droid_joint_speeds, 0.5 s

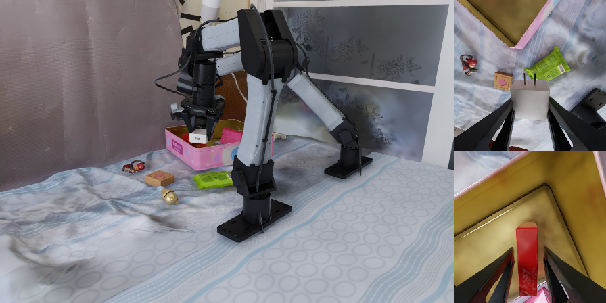R joints 24 136 119 -59 -6 -21, 471 -6 53, 18 18 -97, 71 -71 0, 46. L joints -14 79 69 -73 -2 51, 245 172 156, 13 0 -99, -90 -42 -11, 49. Camera -494 851 455, 65 -69 -33, -73 -69 0

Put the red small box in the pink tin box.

[-0.01, 0.04, 0.43, -0.45, 0.01, 0.09, 0.53, -0.47, 0.06, 0.06, 0.01, -0.01, -0.14, 0.96]
